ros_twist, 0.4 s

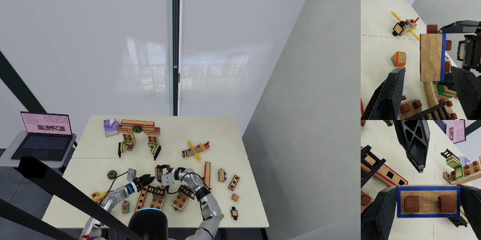R 351 10 146, 26 88 -40, 72 10 68, 63. L 342 51 136, 58 -80 -15, -55 -52 66, 51. Camera -62 -68 1000, 68 -4 -73, -3 -100 2

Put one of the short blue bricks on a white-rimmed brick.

right_twist: {linear: {x: -0.001, y: 0.001, z: 0.000}, angular: {x: 0.00, y: 0.00, z: 0.00}}
right_gripper: {position: 0.022}
left_twist: {linear: {x: 0.020, y: -0.032, z: -0.004}, angular: {x: 0.02, y: 0.01, z: 0.02}}
left_gripper: {position: 0.050}
